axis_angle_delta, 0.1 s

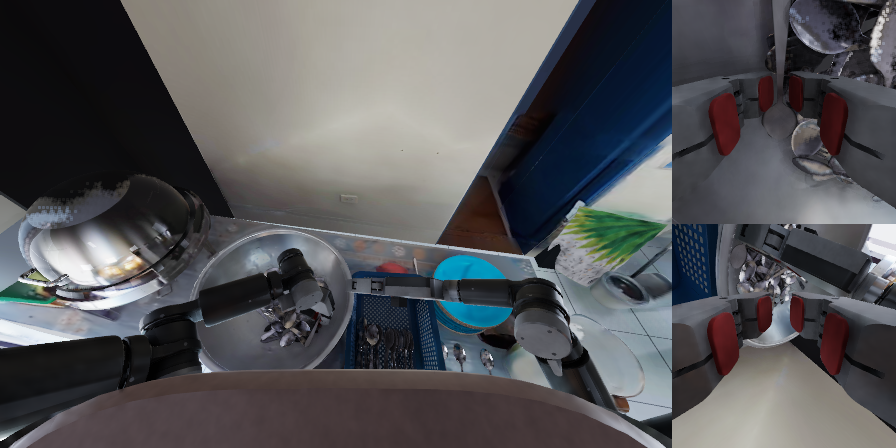R 363 -48 254, 31 73 -61, -19 68 71, 26. L 343 62 27, -1 -11 -99, 41 91 -10, 24. Base. Head 0 50. Camera 78 0 892, 63 0 -77, 0 -100 0

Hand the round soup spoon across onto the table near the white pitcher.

right position: 0.0 0.0 0.0; gripper: 3.4
left position: -0.1 0.0 0.0; gripper: 2.4
